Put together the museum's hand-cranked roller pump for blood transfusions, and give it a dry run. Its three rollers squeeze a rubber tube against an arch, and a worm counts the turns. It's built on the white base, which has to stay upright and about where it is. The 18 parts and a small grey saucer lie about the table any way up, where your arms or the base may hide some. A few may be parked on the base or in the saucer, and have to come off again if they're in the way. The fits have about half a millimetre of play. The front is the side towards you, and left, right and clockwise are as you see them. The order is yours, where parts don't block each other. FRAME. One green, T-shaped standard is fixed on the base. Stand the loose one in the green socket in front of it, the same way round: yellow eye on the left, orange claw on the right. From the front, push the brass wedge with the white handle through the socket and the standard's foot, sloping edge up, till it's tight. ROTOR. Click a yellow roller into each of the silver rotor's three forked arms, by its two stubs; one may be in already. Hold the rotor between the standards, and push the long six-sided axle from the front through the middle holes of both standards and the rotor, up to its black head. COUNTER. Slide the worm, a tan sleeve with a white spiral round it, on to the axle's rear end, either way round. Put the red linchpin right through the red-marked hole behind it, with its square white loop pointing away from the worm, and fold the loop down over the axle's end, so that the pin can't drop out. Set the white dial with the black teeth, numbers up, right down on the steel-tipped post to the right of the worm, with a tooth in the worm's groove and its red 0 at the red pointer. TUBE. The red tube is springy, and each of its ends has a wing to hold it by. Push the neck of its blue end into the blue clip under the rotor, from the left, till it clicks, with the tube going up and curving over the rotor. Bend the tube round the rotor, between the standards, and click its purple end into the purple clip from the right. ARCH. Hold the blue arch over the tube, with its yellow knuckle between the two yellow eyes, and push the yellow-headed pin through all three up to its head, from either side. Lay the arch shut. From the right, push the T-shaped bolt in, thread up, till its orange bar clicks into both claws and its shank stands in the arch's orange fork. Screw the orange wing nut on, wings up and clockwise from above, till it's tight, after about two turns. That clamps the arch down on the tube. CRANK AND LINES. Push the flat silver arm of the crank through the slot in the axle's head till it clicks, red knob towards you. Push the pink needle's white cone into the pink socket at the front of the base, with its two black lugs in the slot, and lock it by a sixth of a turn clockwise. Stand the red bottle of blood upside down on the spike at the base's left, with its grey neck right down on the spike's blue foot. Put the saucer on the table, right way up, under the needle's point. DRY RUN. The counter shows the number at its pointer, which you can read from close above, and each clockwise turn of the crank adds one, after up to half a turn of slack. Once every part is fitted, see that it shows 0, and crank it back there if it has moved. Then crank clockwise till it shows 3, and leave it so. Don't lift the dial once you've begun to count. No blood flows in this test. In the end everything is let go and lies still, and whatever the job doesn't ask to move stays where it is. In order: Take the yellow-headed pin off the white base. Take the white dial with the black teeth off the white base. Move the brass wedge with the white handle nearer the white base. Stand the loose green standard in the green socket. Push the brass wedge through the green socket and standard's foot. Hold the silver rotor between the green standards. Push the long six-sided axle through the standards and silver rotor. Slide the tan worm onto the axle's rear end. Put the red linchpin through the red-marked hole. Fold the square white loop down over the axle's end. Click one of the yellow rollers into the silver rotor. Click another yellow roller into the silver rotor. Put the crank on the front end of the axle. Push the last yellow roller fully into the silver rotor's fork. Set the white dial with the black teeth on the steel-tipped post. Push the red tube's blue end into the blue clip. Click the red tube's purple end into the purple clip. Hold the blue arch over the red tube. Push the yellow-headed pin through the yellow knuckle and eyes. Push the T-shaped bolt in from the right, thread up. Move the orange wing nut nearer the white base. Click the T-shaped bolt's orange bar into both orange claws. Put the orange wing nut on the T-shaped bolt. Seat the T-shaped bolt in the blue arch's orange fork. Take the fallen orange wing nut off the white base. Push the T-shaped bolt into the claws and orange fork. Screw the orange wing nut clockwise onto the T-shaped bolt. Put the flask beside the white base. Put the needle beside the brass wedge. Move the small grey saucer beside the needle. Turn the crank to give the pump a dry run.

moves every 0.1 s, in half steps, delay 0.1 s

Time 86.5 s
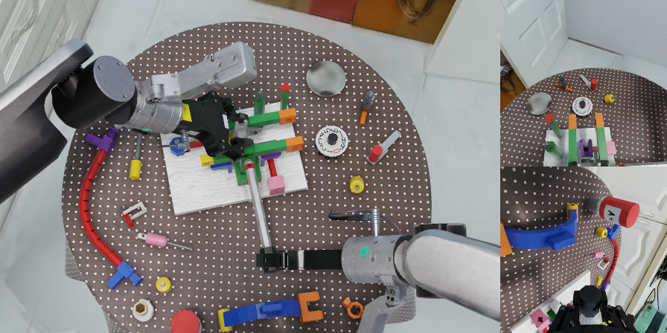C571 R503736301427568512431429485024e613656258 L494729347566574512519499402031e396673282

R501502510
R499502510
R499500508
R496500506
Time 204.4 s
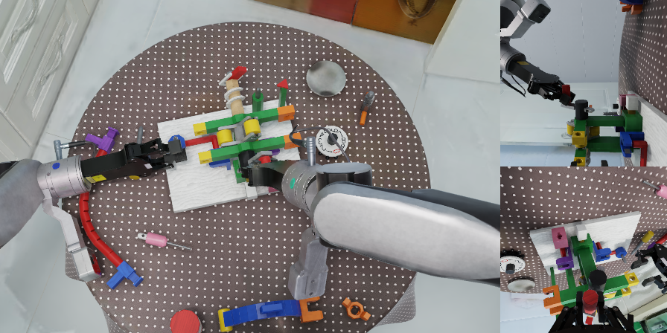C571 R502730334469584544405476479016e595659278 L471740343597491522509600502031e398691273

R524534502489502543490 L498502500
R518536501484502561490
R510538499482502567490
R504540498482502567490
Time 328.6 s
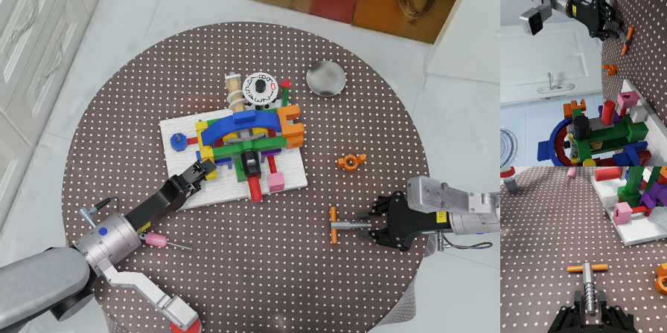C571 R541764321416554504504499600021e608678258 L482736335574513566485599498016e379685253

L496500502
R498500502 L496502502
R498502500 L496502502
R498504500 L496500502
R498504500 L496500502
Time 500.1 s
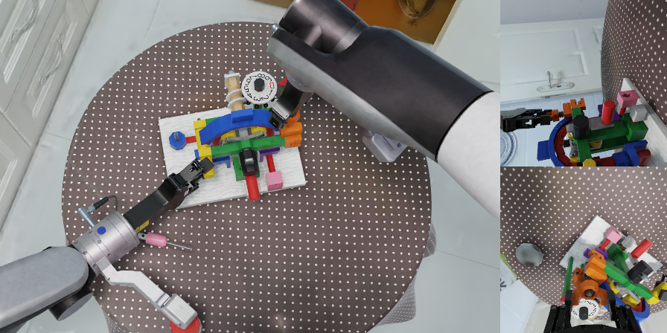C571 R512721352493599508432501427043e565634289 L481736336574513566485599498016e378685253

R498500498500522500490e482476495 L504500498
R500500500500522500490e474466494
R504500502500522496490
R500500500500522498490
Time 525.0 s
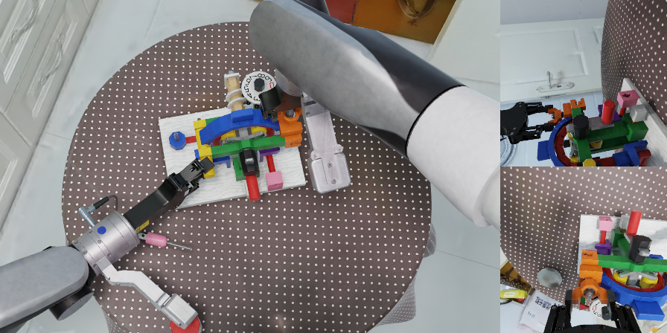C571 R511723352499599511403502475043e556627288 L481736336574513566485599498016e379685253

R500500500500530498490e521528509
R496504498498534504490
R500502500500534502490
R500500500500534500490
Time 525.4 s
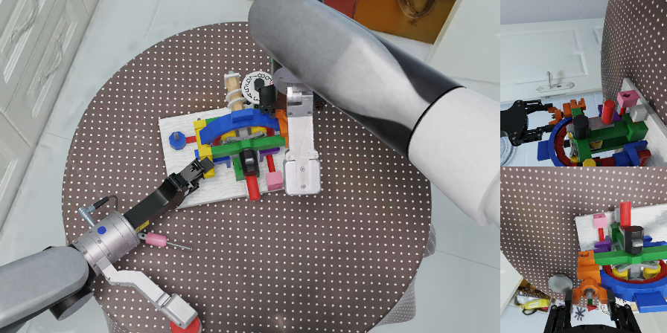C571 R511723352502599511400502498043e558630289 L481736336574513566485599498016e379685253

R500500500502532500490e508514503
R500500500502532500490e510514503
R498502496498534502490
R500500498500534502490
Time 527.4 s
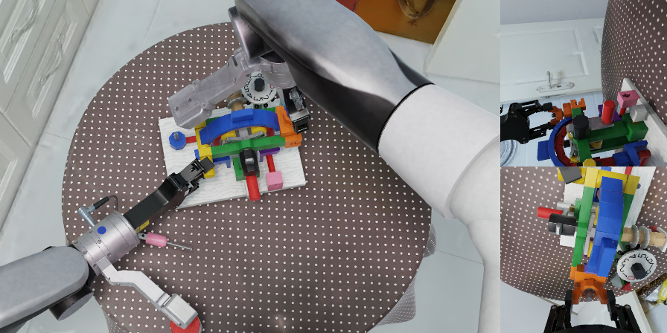C571 R512723352512599504464500593043e552634291 L481736336574513566485599498016e379685253

R498500500500534500490
R496502500500534500490
R496502498502532500490
R498500500502532500490
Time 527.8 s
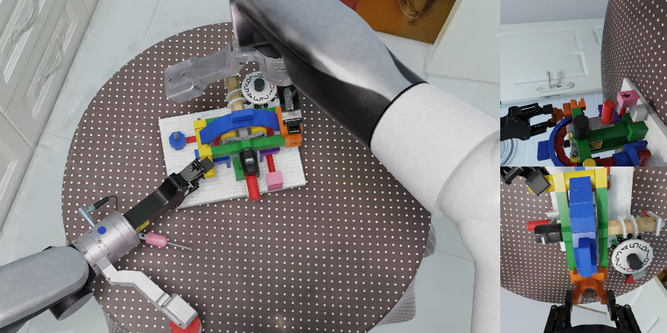C571 R512723352513599501492500600043e550636291 L481736336574513566485599498016e379685253

R496500500500532500490
R496502500500532502490
R496502498500530502490
R498500500500516500490e490496499
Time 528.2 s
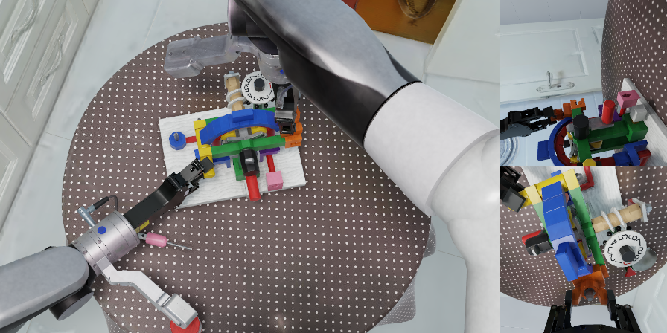C571 R512723352513599499513499599043e549637291 L481736336574513566485599498016e379685253

Re490494499
hold
hold
hold
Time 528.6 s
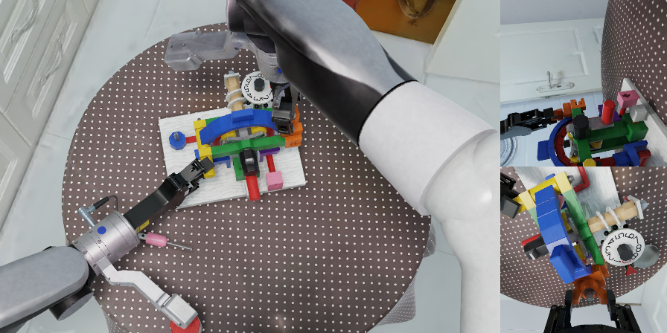C571 R511723352513599498520499598043e547637291 L481736336574513566485599498016e379685253

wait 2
R498500502500508500490
R498502502502516500490
R498504500500522500490
R498502498500524500490
R498502498500524500490
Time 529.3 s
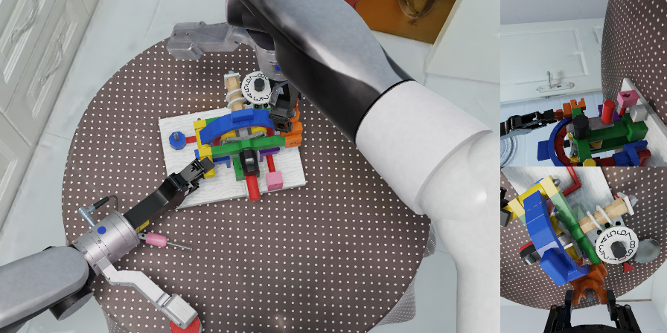C571 R511723352513599498531498595043e546638292 L481736336574513566485599498016e379685253

R496502500500522500490
R496502500500520500490
R498502498500518500490
R498502498502510500490e496494498
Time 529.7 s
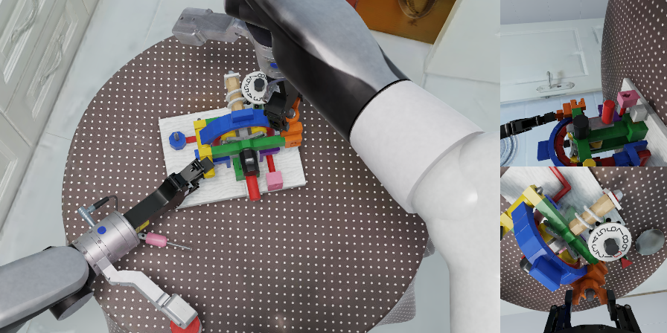C571 R511723352513599496546498589043e545639292 L481736336574513566485599498016e379685253

Re496492498
hold
hold
hold
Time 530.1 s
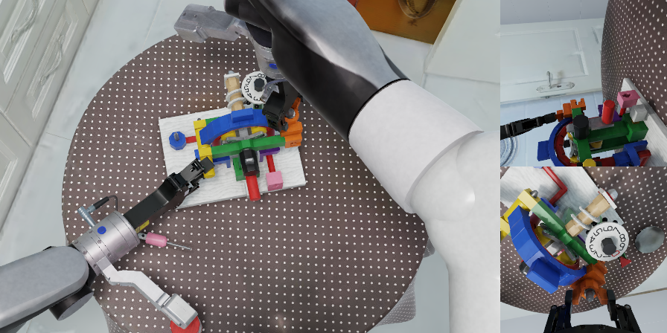C571 R511724352513599496549497587043e545638291 L481736336574513566485599498016e379685253

R500500498498498500509
R500500498498498500514
hold
R500500500500500500495
R500500500500500500488
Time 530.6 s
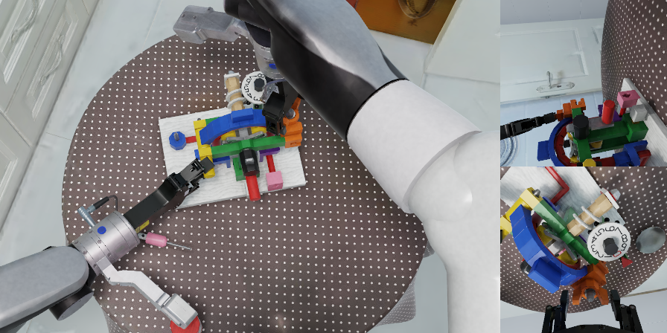C571 R511724352513599496548498588053e544638291 L481736336574513566485599498016e379685253

R500500500500500500491
hold
hold
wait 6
R500500500500500500517
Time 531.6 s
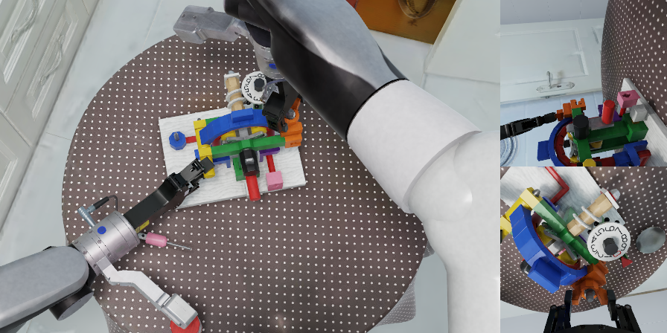C571 R511724352513599496548498588044e544638291 L481736336574513566485599498016e379685253

R500500500500500500517
R500500500500500500512
hold
hold
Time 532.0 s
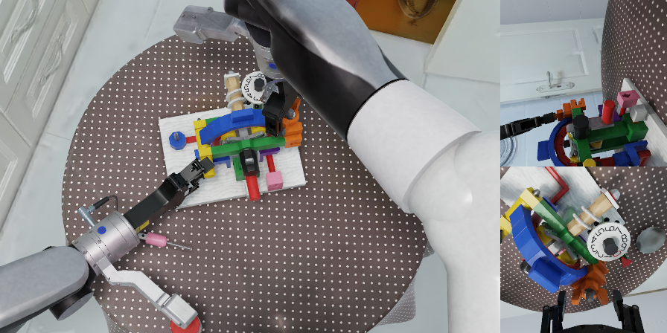C571 R511724352513599496548498588059e544638291 L481736336574513566485599498016e379685253

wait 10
R500494500
R500488500
R500474502
R502464502
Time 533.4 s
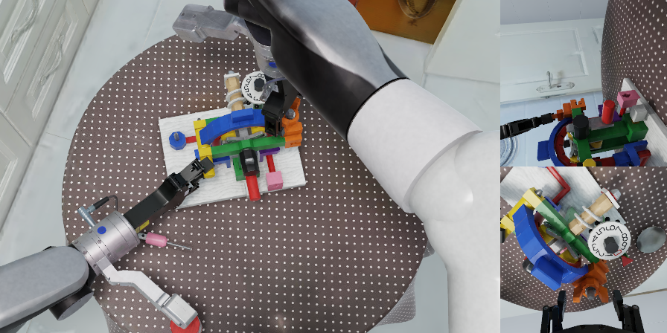C571 R511722352513599495548498588060e544637291 L481736336574513566485599498016e379685253

R502474504502488500500
R502490504502476500500
R502498502500472498500
R504498502500472498500
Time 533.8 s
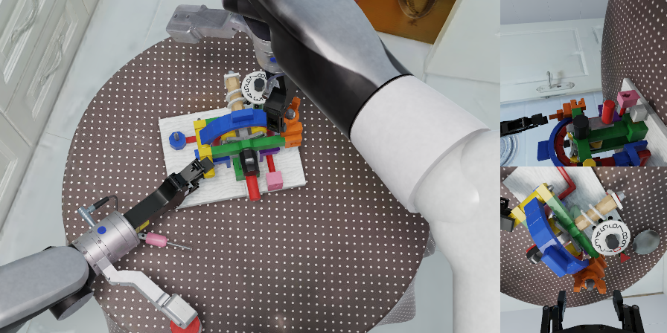C571 R511718352513599497537498593060e545634290 L481736336574513566485599498016e379685253

R502498502502470498500
R502498500502470498500
R504498502502468498500
R504498504500468498500
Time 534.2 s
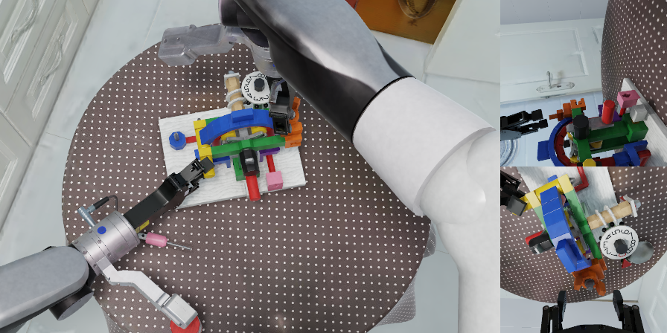C571 R510718352514599500516497599060e546632290 L481736336574513566485599498016e379685253

R504498504500468498500
R502498502500466498500
R504498502500466500500
R504498502500466500500e522498501
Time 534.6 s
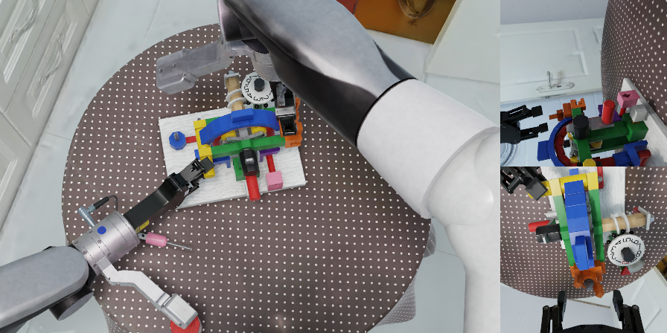C571 R510718352515599503491498600060e547630289 L481736336574513566485599498016e379685253

R504498502502464498500e522500501
R498500498498464500500
R500500500498464500500
R502498502500464500500
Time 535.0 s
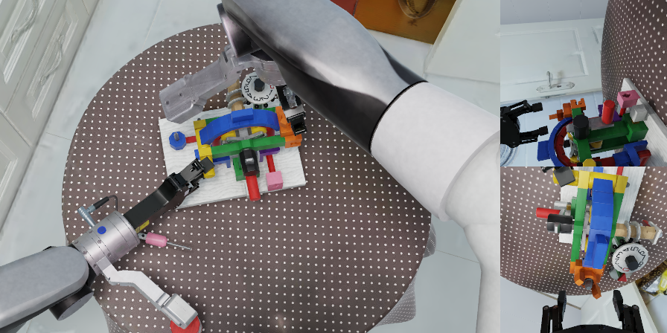C571 R511718352514599507465498593060e550630289 L481736336574513566485599498016e379685253

R502498502500462498500
R502498502500462498500
R502498502500462500500
R504498502500462500500
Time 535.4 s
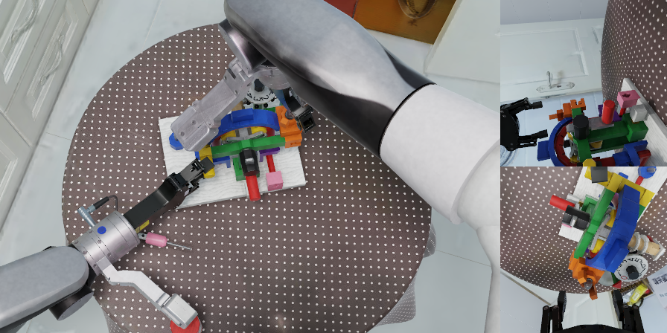C571 R511718352513599510440500580060e552628289 L481736336574513566485599498016e379685253

R504498502500462498500
R502498502500462498500
R502498502500460500500
R502500502500460500500
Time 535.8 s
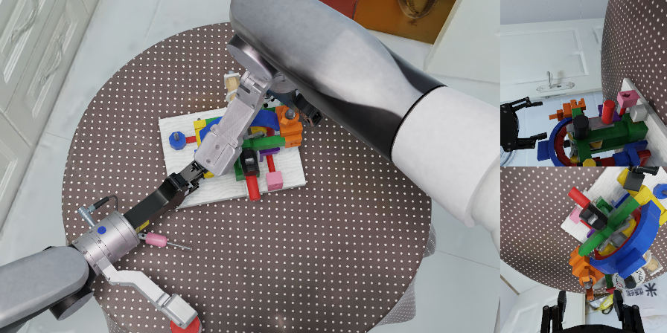C571 R511718352510599513419501559060e555627288 L481736336574513566485599498016e379685253

R504500502500462498500
R502500502498462498500
R502498502498462500500
R502498502500462500500
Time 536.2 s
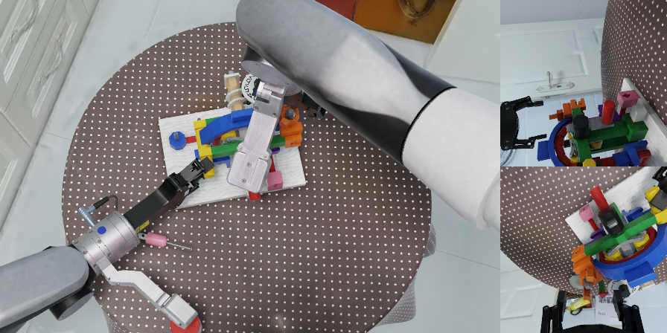C571 R511718352508599514407502536060e556626288 L481736336574513566485599498016e379685253

R504498500500462498500
R502500500498462498500e518512503
R502500502498462500500e520516505
R498502498496464502500
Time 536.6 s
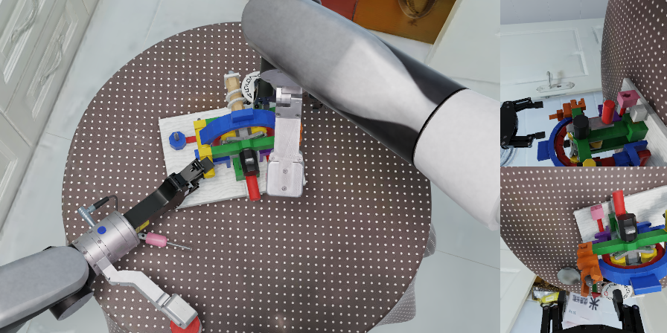C571 R511718352505599516400504507060e559627288 L481736336574513566485599498016e379685253

R500500498496464500500
R500500500498464500500
R500500500498464500500
R500502498496464500500
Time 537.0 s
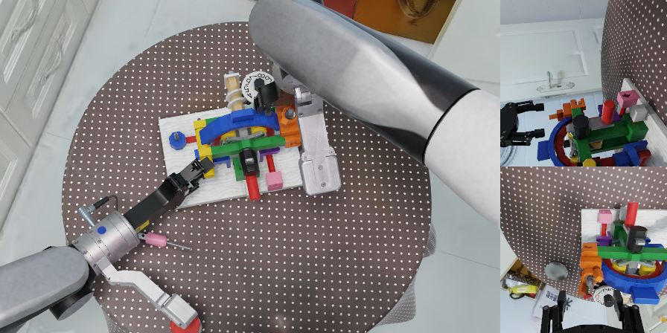C571 R511718352501599515403504476060e562629288 L481736336574513566485599498016e379685253

R498502498496466500500
R498502498496466500500
R498502498496466500500
R498502498496468502500
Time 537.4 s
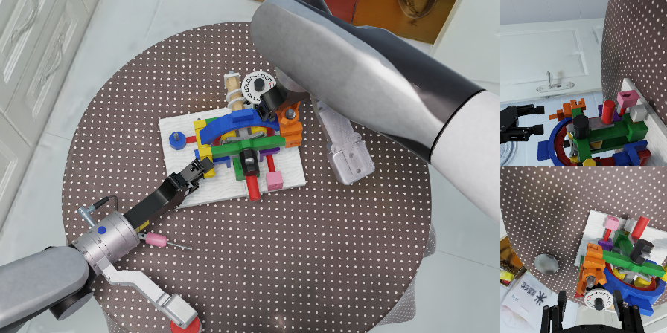C571 R511718352499599513412505454060e564632289 L481736336574513566485599498016e379685253

R496504496496468502500
R506498500498466496500
R504496500498468496500
R502496502500470498500
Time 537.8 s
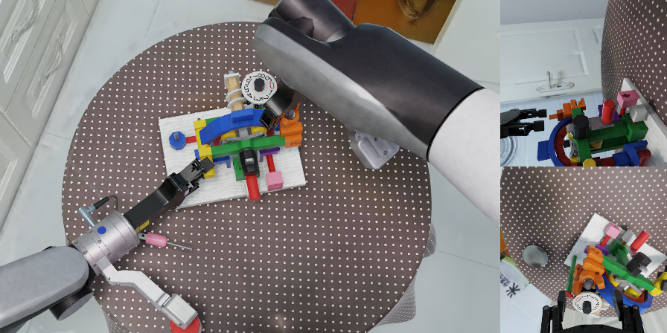C571 R511719351495599510426503433060e562630289 L481736336574513566485599498016e379685253

R498498500498472500500
R500500498496472500500e476474494
R500500500498472498500e473472492
R506496504500472496500
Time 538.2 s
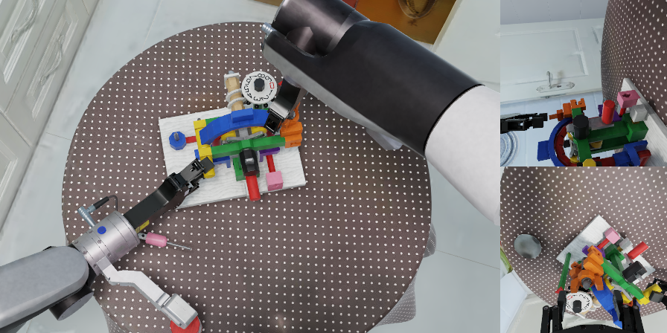C571 R511719351494600507445502417060e560628288 L481736336574513566485599498016e379685253

R502502502500484500500
R502508504
R500506500
R500504498
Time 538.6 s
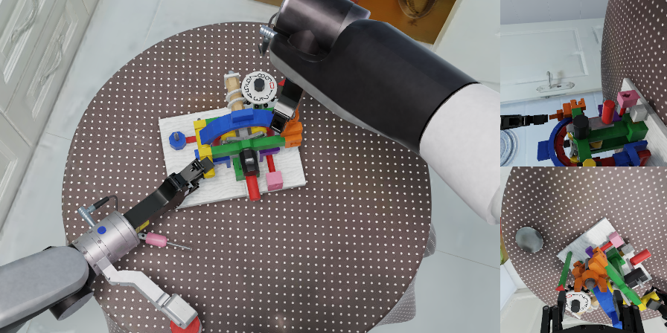C571 R511719352494600507453503412060e558626288 L481736336574513566485599498016e379685253

hold
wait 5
R500506500500502500494
R500512500500502500494
R502514498
